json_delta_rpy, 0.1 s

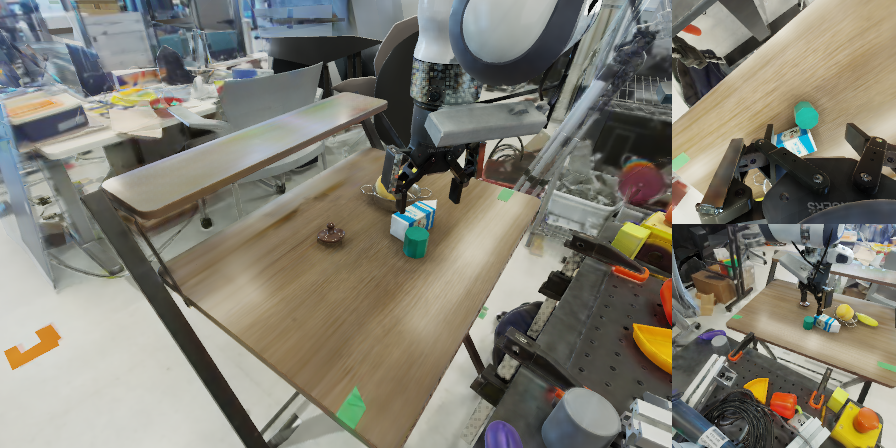R 546 36 96, -1 0 -100, 46 89 -1, 88. Camera 306 467 401, 58 -57 -58, -69 -72 1

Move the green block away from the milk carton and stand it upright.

{"arm": {"position": {"x": 0.0, "y": -0.1, "z": -1.5}, "rotation": {"roll": 0.0, "pitch": 0.1, "yaw": -0.3}}}
